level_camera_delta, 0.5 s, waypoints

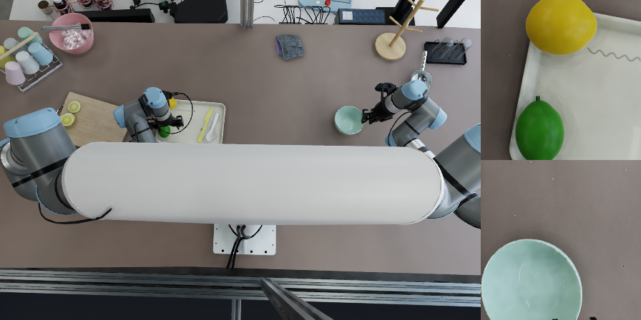R 554 1462 588, -21 98 0, 98 21 -3, 34. L -314 1475 557, 0 100 0, 99 0 11, 78. Camera 1561, 0 96 27, 100 0 0

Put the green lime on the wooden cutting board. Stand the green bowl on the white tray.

R499501500500500500501 L465503494500495500500
